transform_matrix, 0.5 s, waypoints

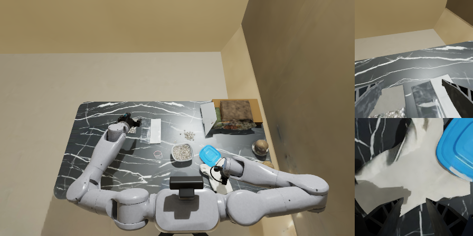R 206 -241 64, 9 2 -100, 96 -25 8, 31. L 552 310 169, 77 -19 -61, -24 -97 0, 83. Camera -40 25 1238, 48 1 -88, -1 -100 -1
right matrix: 0.247 0.965 0.091 0.206 0.968 -0.250 0.018 -0.241 0.040 0.084 -0.996 0.064; gripper: 0.031
left matrix: 0.592 -0.240 0.769 0.552 -0.147 -0.971 -0.190 0.310 0.792 -0.001 -0.610 0.169; gripper: 0.083

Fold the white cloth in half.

right matrix: -0.095 0.994 -0.056 0.120 0.995 0.094 -0.019 -0.230 -0.013 -0.058 -0.998 0.052; gripper: 0.030
